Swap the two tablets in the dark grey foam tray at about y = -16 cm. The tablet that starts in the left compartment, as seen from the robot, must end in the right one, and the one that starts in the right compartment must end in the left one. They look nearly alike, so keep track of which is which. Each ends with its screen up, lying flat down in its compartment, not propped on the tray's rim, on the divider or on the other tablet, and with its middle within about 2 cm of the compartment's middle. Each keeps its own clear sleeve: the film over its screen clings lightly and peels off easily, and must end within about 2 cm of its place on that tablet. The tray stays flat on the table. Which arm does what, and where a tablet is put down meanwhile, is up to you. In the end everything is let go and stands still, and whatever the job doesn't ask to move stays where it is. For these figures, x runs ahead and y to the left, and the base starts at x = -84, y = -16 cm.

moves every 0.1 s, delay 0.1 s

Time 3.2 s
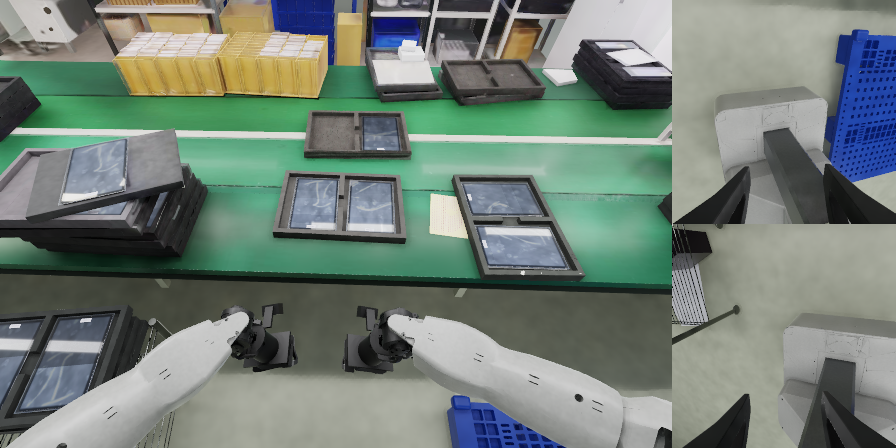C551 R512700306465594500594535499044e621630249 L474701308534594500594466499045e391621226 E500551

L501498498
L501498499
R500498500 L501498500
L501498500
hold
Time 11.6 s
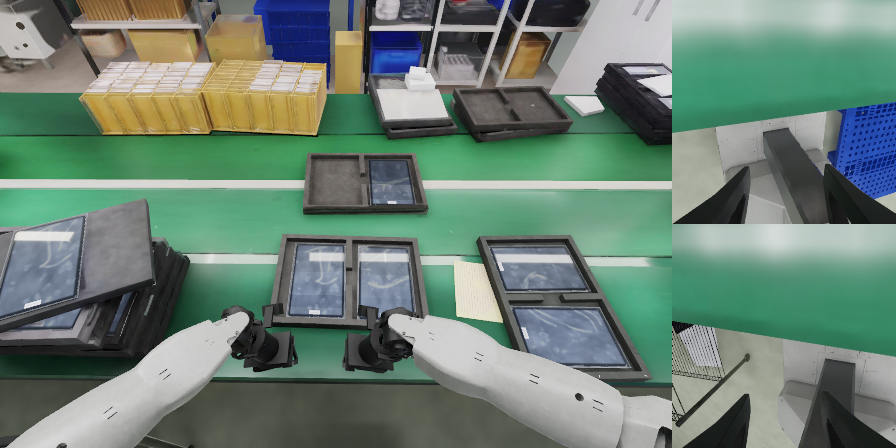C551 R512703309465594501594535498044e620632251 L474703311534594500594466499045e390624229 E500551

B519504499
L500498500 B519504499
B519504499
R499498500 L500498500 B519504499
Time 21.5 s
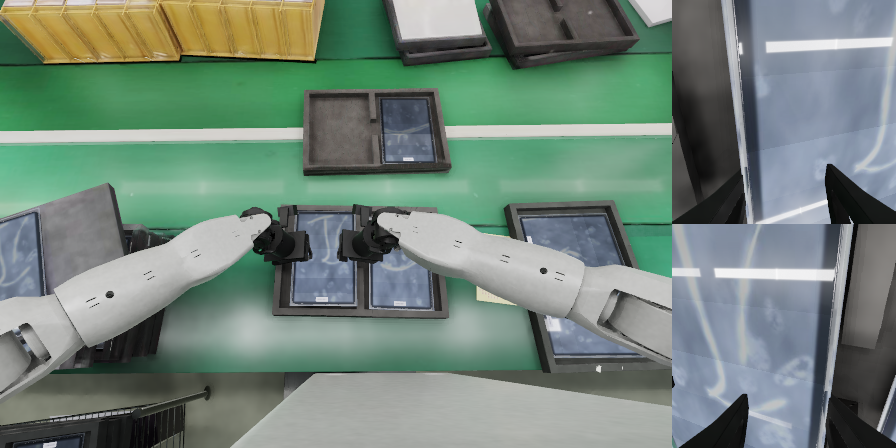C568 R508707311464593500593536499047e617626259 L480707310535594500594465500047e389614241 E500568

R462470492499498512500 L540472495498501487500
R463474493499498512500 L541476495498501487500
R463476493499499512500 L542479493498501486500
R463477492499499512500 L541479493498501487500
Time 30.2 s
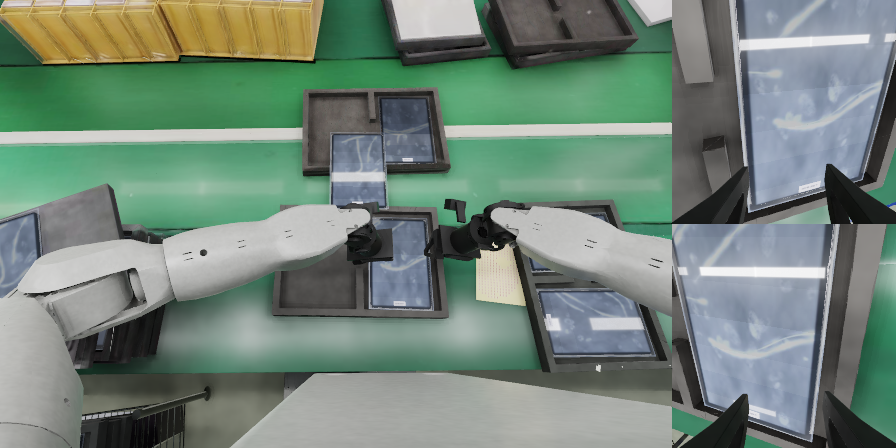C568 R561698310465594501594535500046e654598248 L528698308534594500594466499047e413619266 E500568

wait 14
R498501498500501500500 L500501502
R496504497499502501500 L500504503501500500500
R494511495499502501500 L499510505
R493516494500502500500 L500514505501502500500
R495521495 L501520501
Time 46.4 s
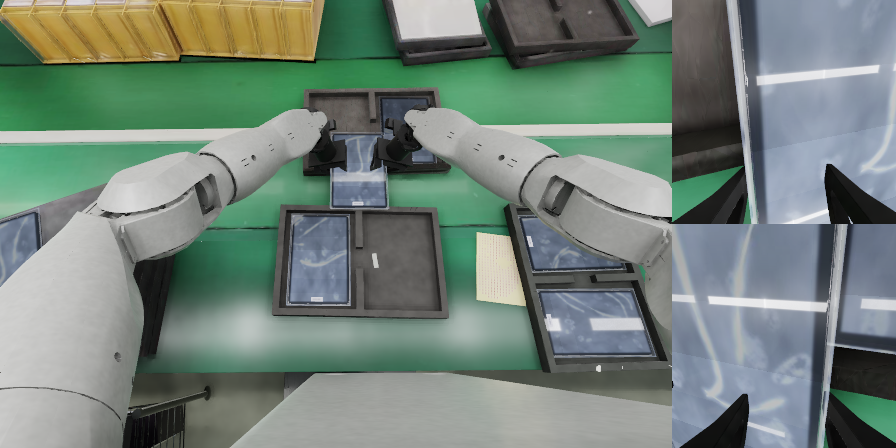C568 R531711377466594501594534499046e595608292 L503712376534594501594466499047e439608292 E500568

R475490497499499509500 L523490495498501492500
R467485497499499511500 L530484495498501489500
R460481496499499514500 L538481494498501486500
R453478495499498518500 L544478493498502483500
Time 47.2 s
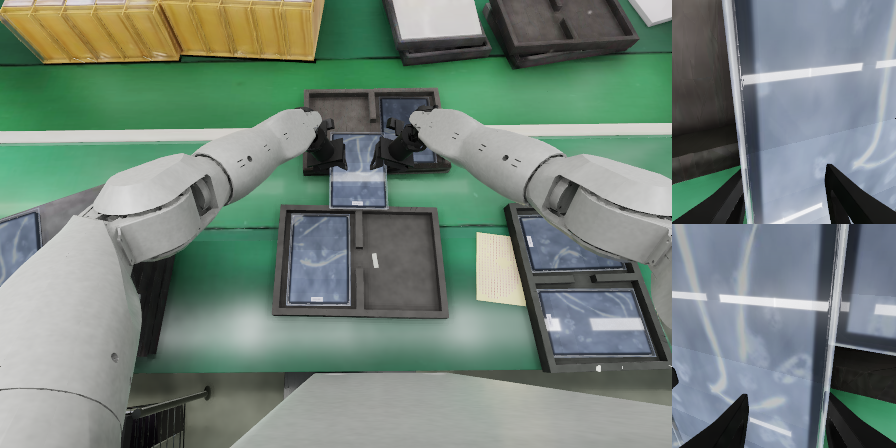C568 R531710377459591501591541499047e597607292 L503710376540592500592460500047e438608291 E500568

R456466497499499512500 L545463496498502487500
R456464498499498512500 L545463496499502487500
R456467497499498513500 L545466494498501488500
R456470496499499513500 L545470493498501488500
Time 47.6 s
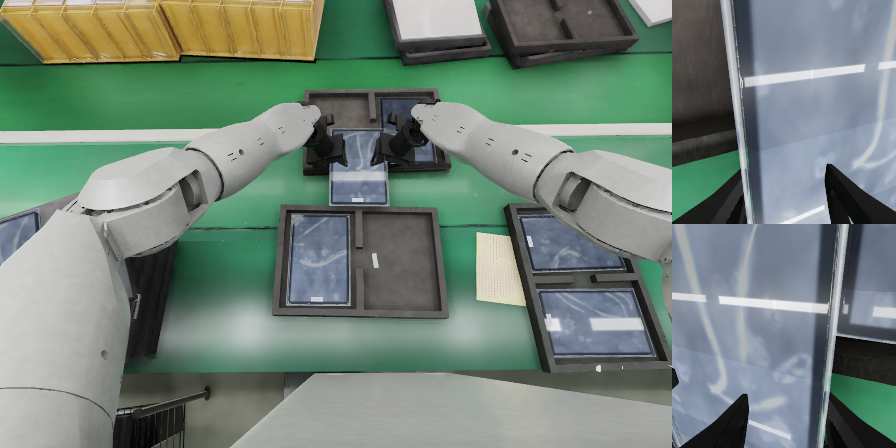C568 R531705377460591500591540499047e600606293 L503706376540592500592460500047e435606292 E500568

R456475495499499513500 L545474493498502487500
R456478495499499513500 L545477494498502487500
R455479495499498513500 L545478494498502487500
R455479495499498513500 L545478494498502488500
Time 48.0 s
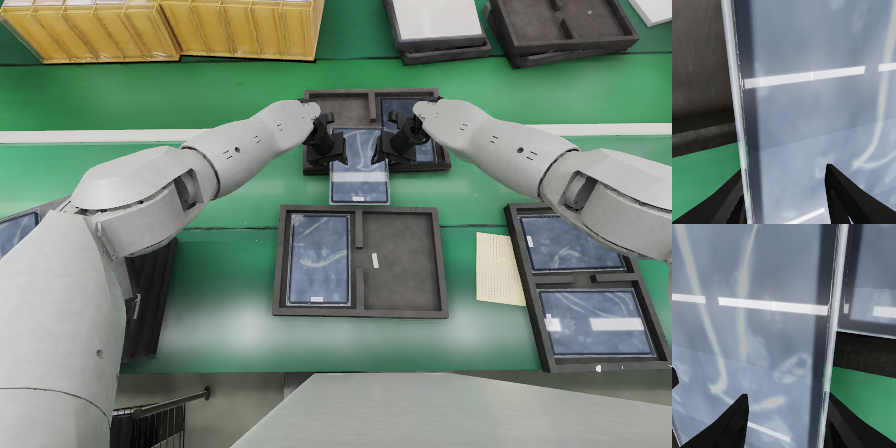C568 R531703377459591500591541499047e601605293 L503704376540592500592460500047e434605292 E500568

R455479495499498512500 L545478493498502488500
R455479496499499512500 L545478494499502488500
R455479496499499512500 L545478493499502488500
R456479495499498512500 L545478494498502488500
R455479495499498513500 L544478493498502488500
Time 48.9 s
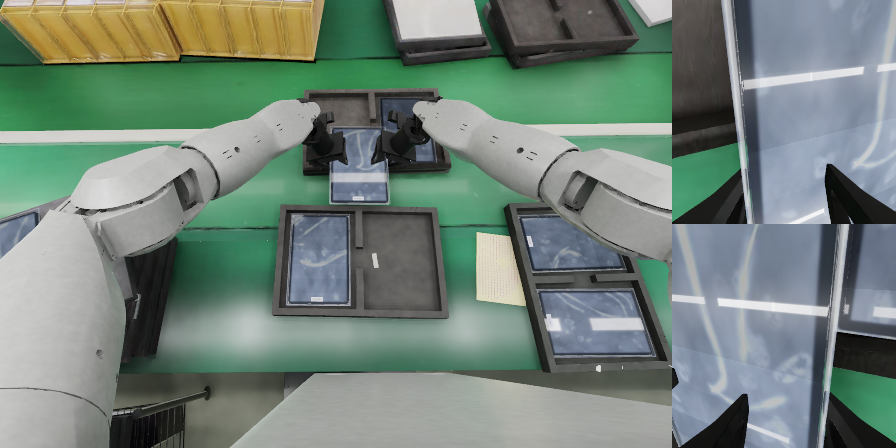C568 R531703377459591501591541499047e601605293 L503704376540592500592460500047e433605292 E500568

R457479492499499512500 L546478489498502488500
R461479481498498512500 L549478479498502488500
R464480472498498512500 L552479470498502488500
R471482457498499512500 L557480454497502487500
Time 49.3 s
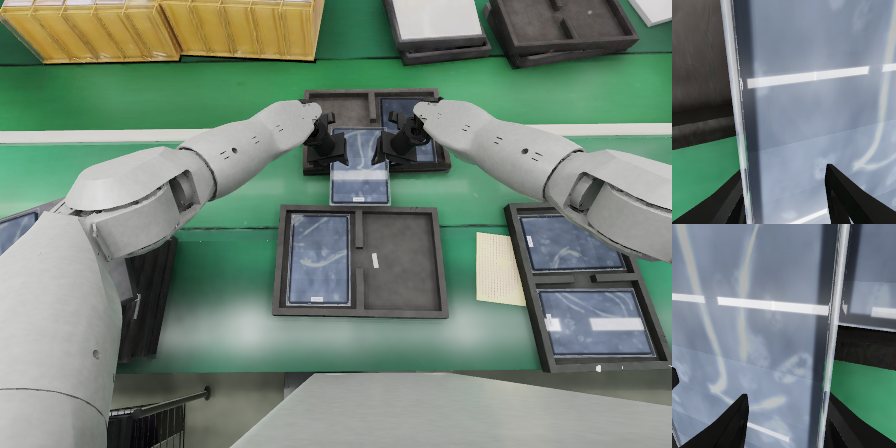C568 R531702375460592501592540500047e605605291 L504703374539592501592461500047e431605291 E500568

R476484447498499512500 L560480444497502488500
R479485438497499512500e539510466 L563480435497502488500e486520475
R481485436497499512500e537511462 L564480433497503488500e490524472
R480486434497499512500 L563481431497503488500
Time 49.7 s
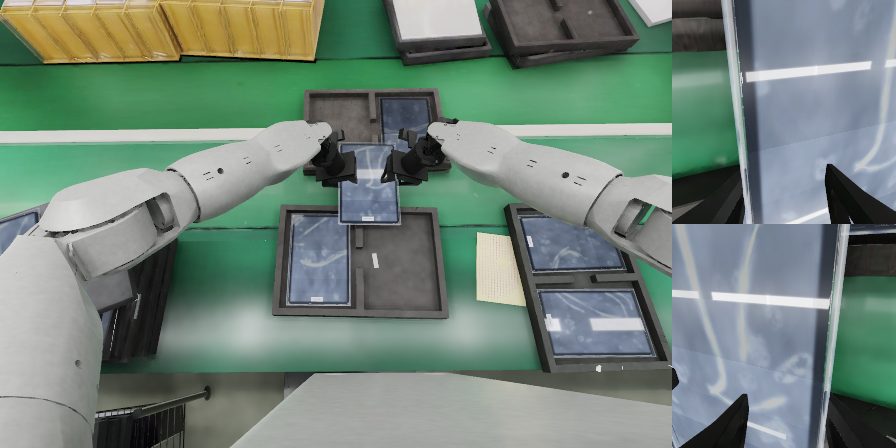C568 R538702360461592502592539499047e620606281 L510703359537593502593463500047e423609284 E500568

R480488431497498512500 L561484426496503488500
R480485435497498512500 L560480430496503488500e498522473
R481482438498498511500 L559477434497503488500e502524472
R482482440498498511500e525502463 L560477434498502488500
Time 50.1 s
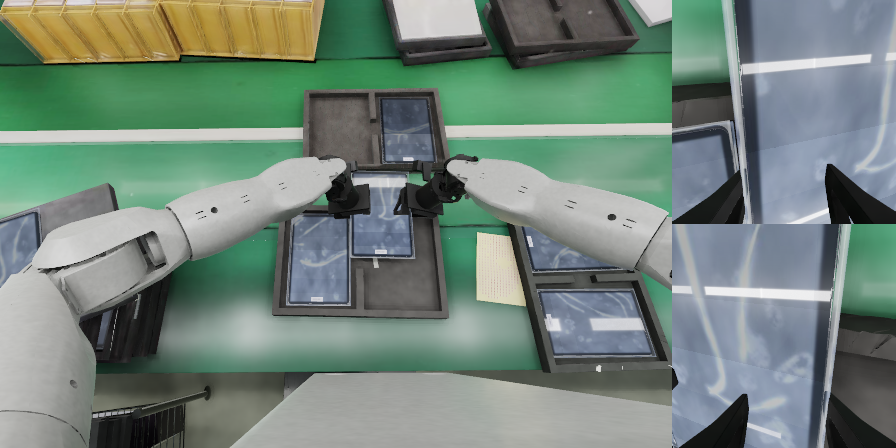C568 R546704337462593501593538498047e635606267 L518704337536593500593464500047e419616274 E500568

R483485438498498511500e524503461 L559480430497503488500
R479487441498499512500e520502464 L555480437496504488500
R477487445497499512500 L552478446497504488500e508516481
R472487463497499512500 L547479463498502488500e510514485
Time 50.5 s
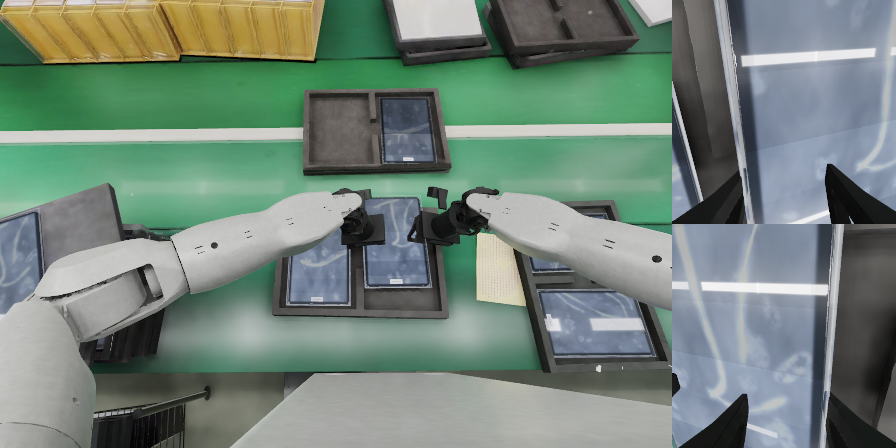C568 R553704319464593501593536498047e646605255 L526705318535594500594465500047e417622265 E500568

R467485480499499512500 L543482473498502488500
R463490489499498513500 L539488482497502489500
R461494492499498513500 L536491488498503489500
R462499493498499512500e488514498 L536496488498503489500
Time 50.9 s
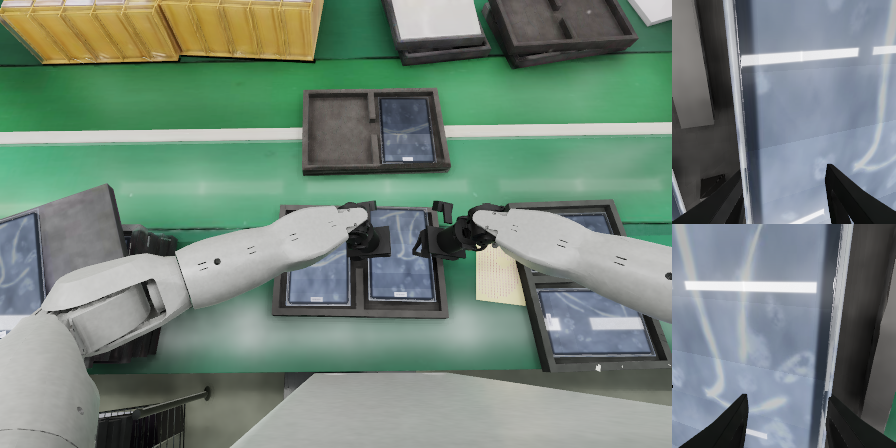C568 R556707313464593501593537498047e648604250 L528706312536593500593464500047e418625261 E500568

R463502493498499511500e486516498 L533498488498503490500
R465503492498499510500 L530500488498502491500
R470504491498498508500 L528499489498502492500
R471499493499498508500 L528495490498502492500
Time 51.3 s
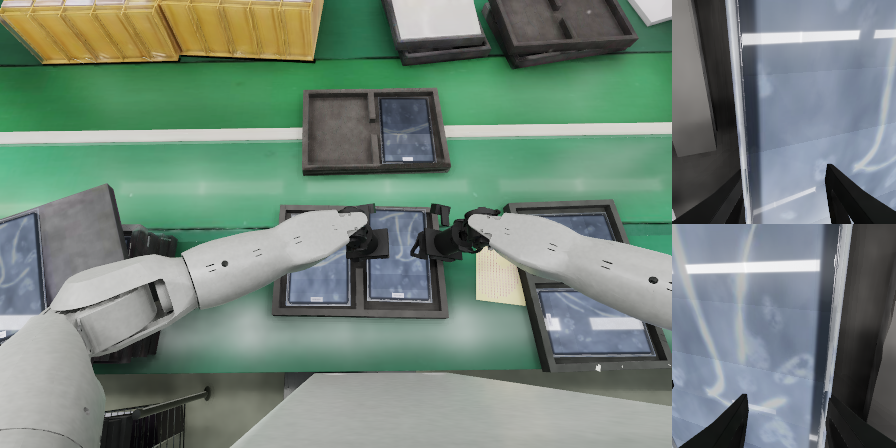C568 R556712313463593501593537498047e646608249 L528712313536593501593464500047e420626261 E500568

R471495494499499509500 L527491490498502492500
R471492494499499509500 L527487490498502492500
R471491495499499509500 L527486490498502492500
R471491495499500508500 L527486490498502492500
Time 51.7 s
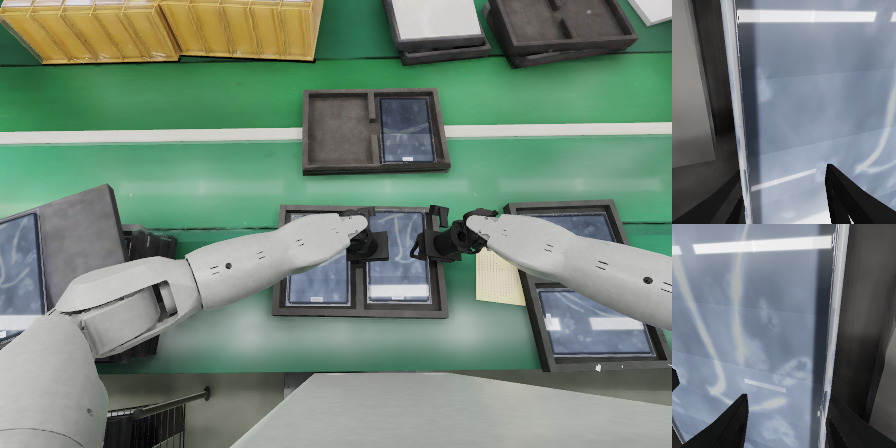C568 R556713313463593501593537499047e645608250 L528715312535594501594465500047e421627261 E500568

R471491495499500508500 L527486490498502491500
R471491495499499508500 L528486490498502491500
R471491495499499508500 L527486490498502492500
R471491496499499508500 L527485491498502492500
R471491495499499508500 L528485491498502492500
R468489495499500509500 L530484489498502490500
R465489494499500511500 L533483488497502489500
R462486494499499512500 L535480487497502489500
R460485492499499512500 L538477488497502488500
R460479492499499512500 L537471489497502488500
R461473493499499512500 L536466489497502488500
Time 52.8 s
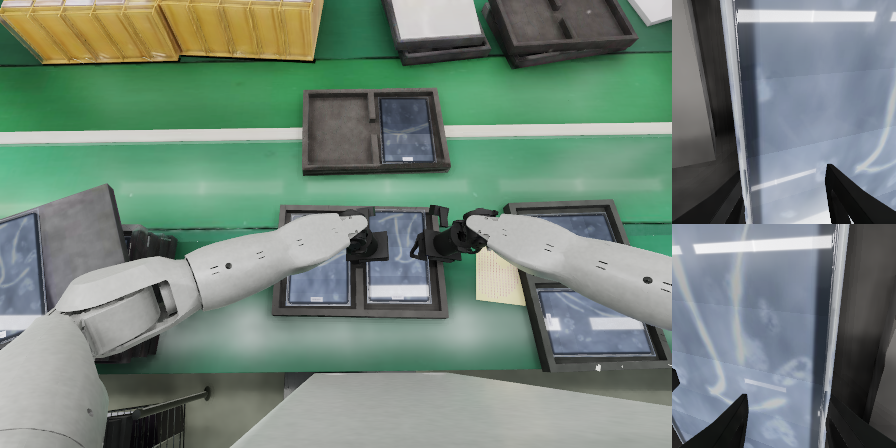C568 R556713313463593501593537499047e645608250 L528714312535594500594465500047e420627261 E500568

R461469491498499512500 L536462486498503488500
R461467491498499512500 L536461487498503488500
R461471489499499512500 L536465487498502488500
R461475488499499512500 L536470486498501488500e505503497
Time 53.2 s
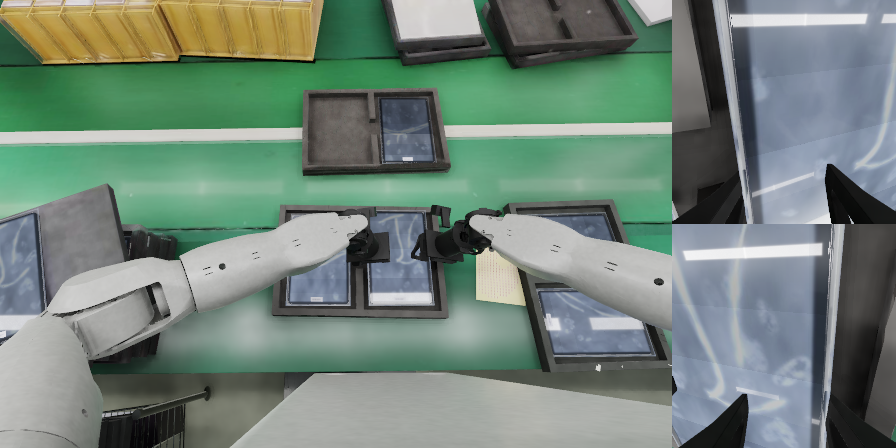C568 R556709312464593501593536498047e647607249 L528710310535593499593465499047e419626260 E500568

R461480487498499513500 L536475486498501488500e507504497
R460483487498499513500 L536478485498502488500
R460488489498499513500 L535485485498502489500
R461492490498499512500 L534489488498502489500
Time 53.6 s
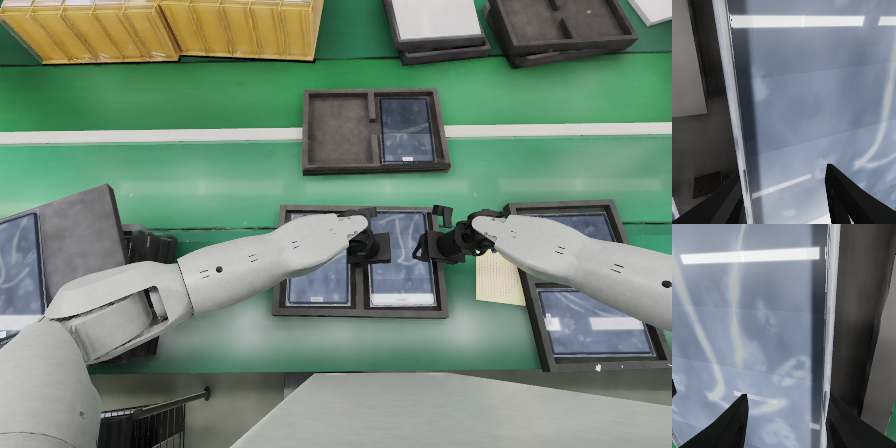C568 R556708311464593502593536498047e648606248 L529709309536593500593464500047e418627259 E500568

R464498492498499511500e489513498 L531495490498502490500
R467502493498498509500e488514498 L528498492499502492500
R468501492498498509500 L527496492499502493500
R471498492498499508500 L526494491498502492500
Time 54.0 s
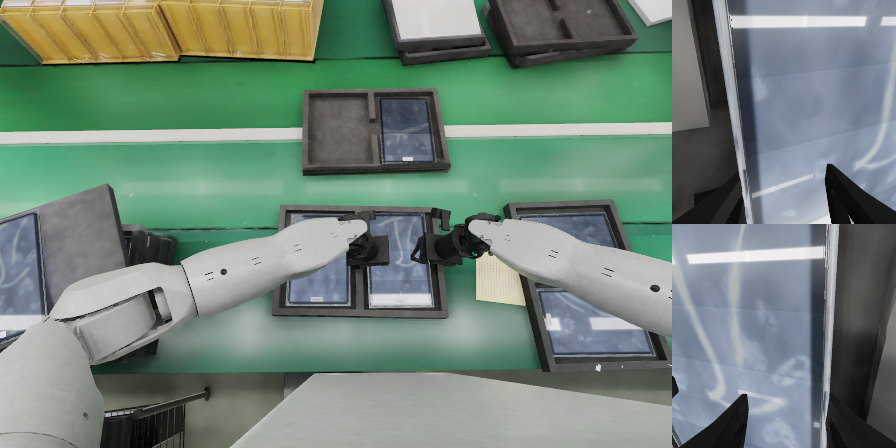C568 R556713310464593502593536498047e646609247 L528713309535594500594465500047e419628258 E500568

R472493494499499509500 L527489493498502492500
R471490495499499509500 L527485494499502492500
R471489495499499509500 L527484493499502492500
R471488495499499509500 L527484493499502492500
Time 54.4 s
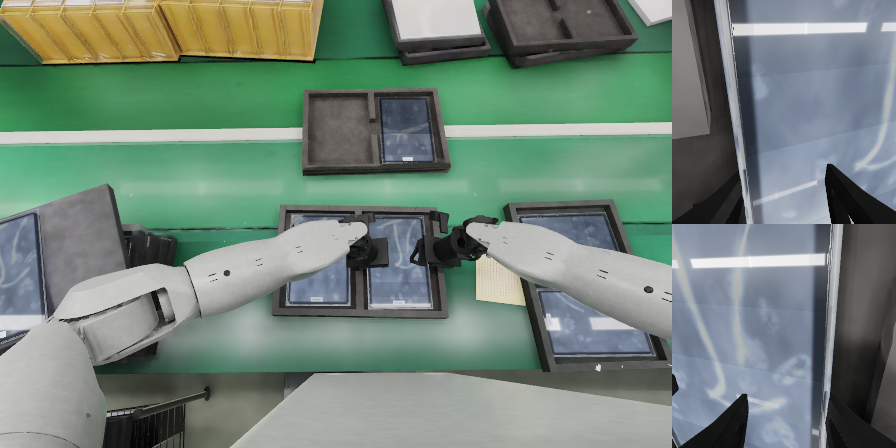C568 R556715310464593501593536498047e646610247 L528715308535594499594465500047e420628258 E500568

R471488495499499509500 L527483493499502492500
R471488495499499509500 L527484493499502492500
R471488495499499509500 L527484493499502492500
R471488495499499509500 L527483493499502492500
R477492496499499506500 L521488494499502494500
R485496497499499504500 L515493496499501496500
R495500498500500500500 L506498499500501500500
R505504500500500496500 L497502502501501503500
R507502500 L494500502
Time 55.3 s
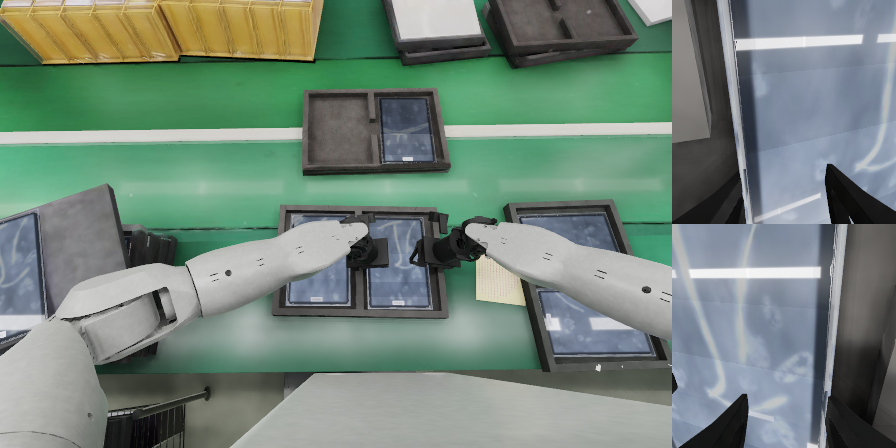C568 R556715310464593501593536498047e645610247 L528716308534594500594466500047e420628258 E500568

R508501500 L492499501
R508496500 L493494500
R506492499 L494491500
R505479499 L496478500
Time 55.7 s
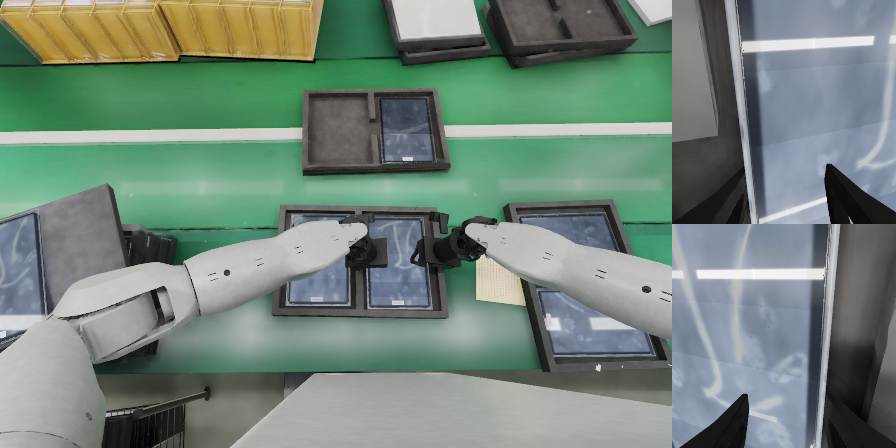C568 R557715310465594501594535498046e646609247 L527715308534594500594466499047e419627259 E500568

R502468499 L497468500e487487508
R504458502501500501540 L496458501499500499540e483484509
R509454504501500500540 L492454504500500500540
R515454502500500499531 L486454502500501500531
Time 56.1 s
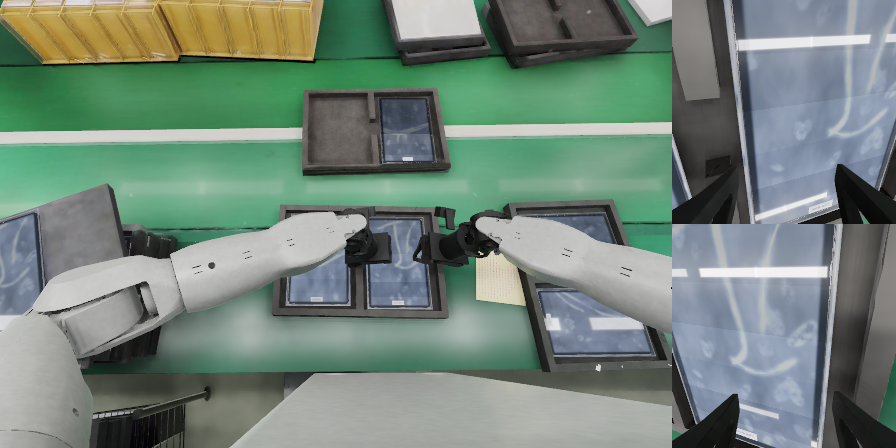C568 R558704309465594501594535498068e650604246 L526703308534594500594466500069e415624261 E500568

R518454500500500499512e520476488 L484455500500501500511
R518460500e518478487 L481462500
R518468498 L481467501
R515484491 L485479499e482479507
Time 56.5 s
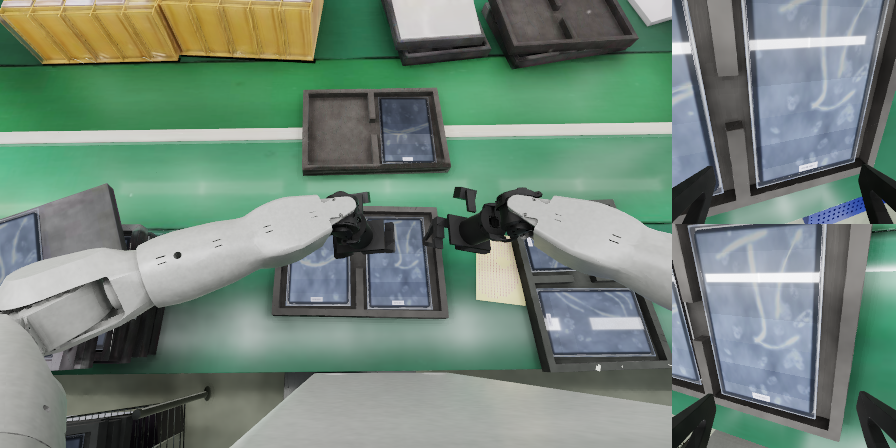C568 R563686312465594502594535498089e657596243 L521687309534594500594466500089e407618262 E500568

R512491495 L488489498e486481509
R506495498 L493494501
R502497499 L497494503
R499498499 L500498498
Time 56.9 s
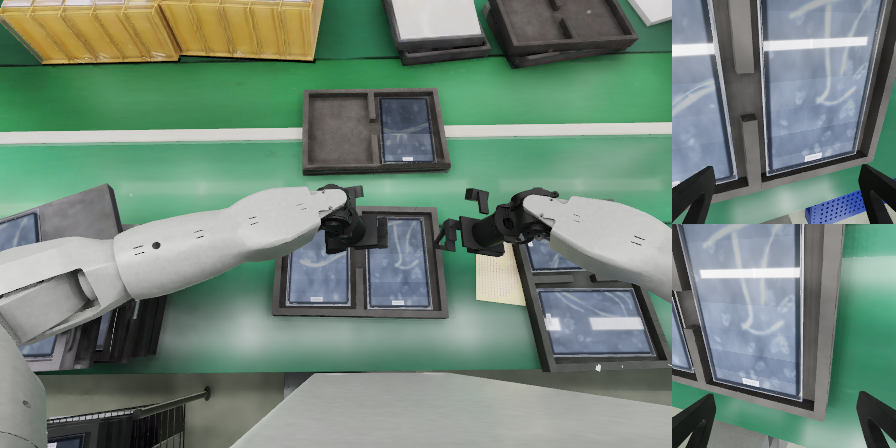C568 R568684309466594501594534497089e660592241 L517683310534594501594466499089e403613264 E500568

L500499497
R500498500 L500499497
L500499497
L500499497
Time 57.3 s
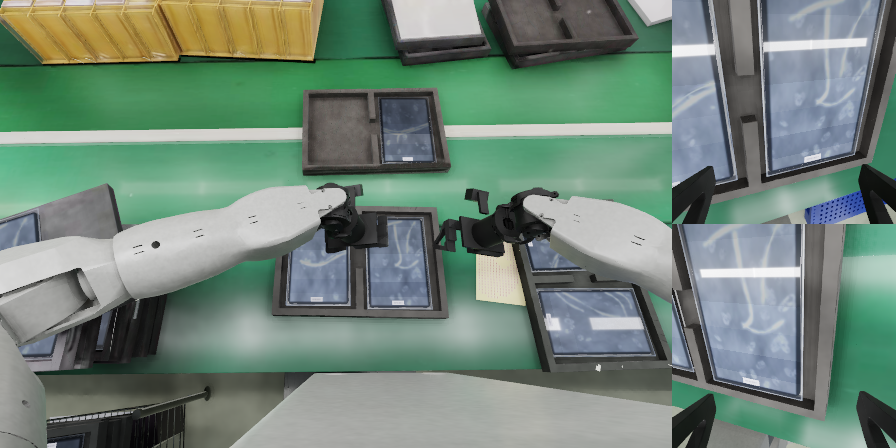C568 R567684309466594501594534498089e660592241 L517683310534594501594466499089e403613264 E500568

L500499498
hold
hold
hold
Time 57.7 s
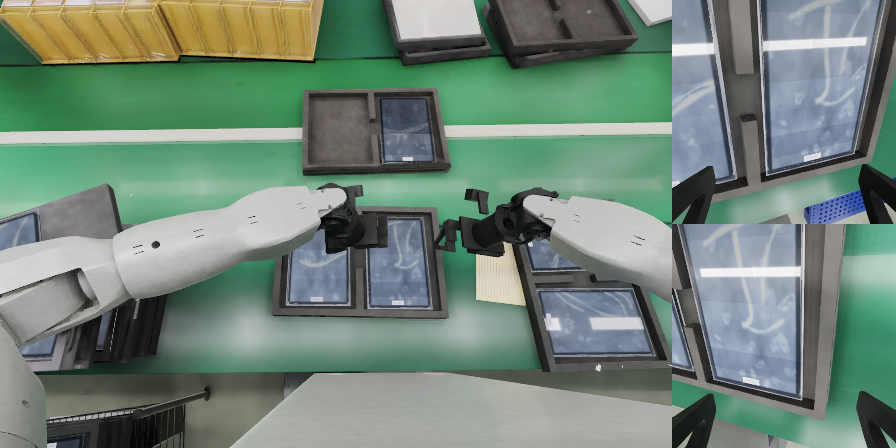C568 R567684309466594501594534498089e660592241 L518683310534594500594466499089e403613264 E500568

hold
hold
hold
hold
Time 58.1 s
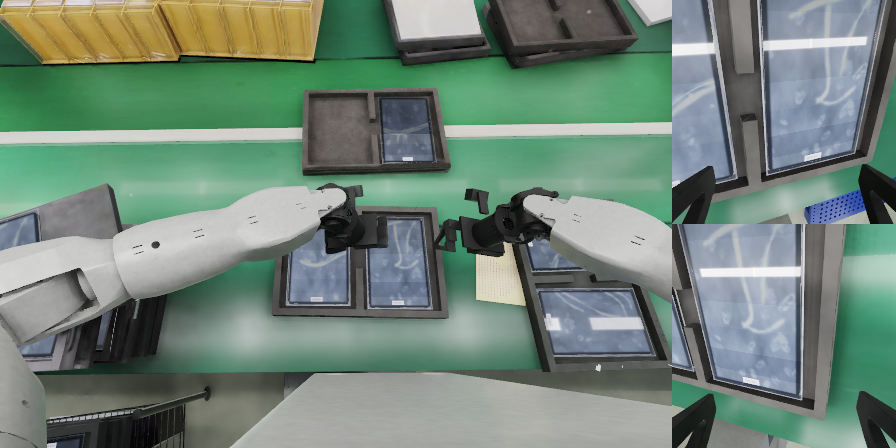C568 R567684309466594501594534498089e660592241 L517683310534594500594466499089e403613264 E500568

hold
hold
hold
hold
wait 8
done
